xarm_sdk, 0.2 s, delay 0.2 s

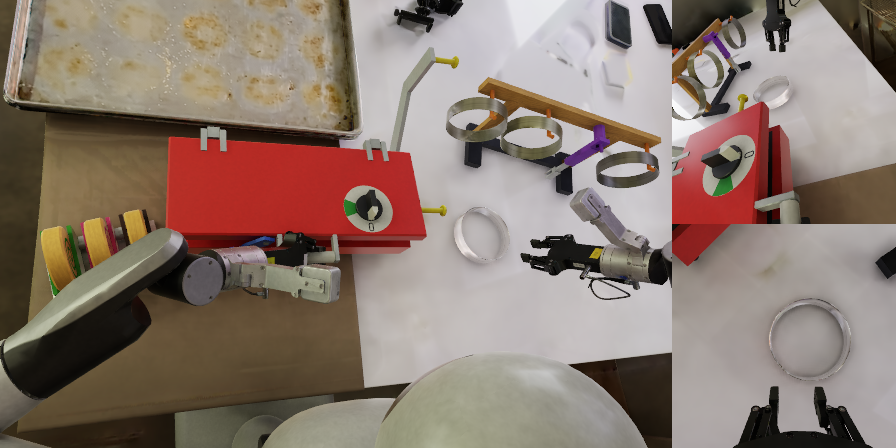R 321 -450 136, 36 30 -88, 66 -75 1, 34. L 322 0 150, 19 -82 -53, -93 3 -37, 19. Camera 153 203 864, 29 -31 -91, -11 -95 29
right.set_servo_cartesian([320.9, -450.3, 136.4, 179.2, -28.0, 41.4])
right.set_gripper_position(416)
left.set_servo_cartesian([321.9, -0.5, 150.1, -145.0, -49.3, -119.8])
left.set_gripper_position(238)

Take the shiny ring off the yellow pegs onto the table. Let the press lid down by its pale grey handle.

right.set_servo_cartesian([320.9, -450.1, 136.4, 179.2, -27.9, 41.3])
right.set_gripper_position(421)
left.set_servo_cartesian([322.4, -0.3, 143.0, -145.5, -49.5, -119.2])
left.set_gripper_position(0)
